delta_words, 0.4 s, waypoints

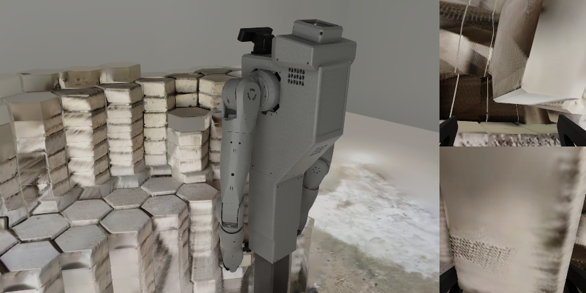R 202 1209 1854, -92 32 21, -32 -95 6, 80. L 56 1162 1695, 1 24 97, 28 93 -24, 88. Camera 1836, 0 34 94, 100 0 0

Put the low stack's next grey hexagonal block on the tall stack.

R left 2 up 7 away 3 tipaway 0 close 42 L near 1 tipaway 0 open 1
